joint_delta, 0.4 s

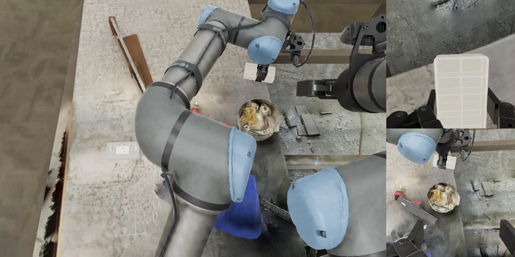R joints -73 -54 -111 -76 81 16, 380 -276 427, 50 -1 -86, -3 -100 -1, 88. L joints -114 -141 -54 -75 90 77, 683 -245 67, 0 0 -100, -98 20 0, 55. Camera 54 -9 944, 43 -1 -90, 0 -100 1

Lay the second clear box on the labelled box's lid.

L600625327546500566460
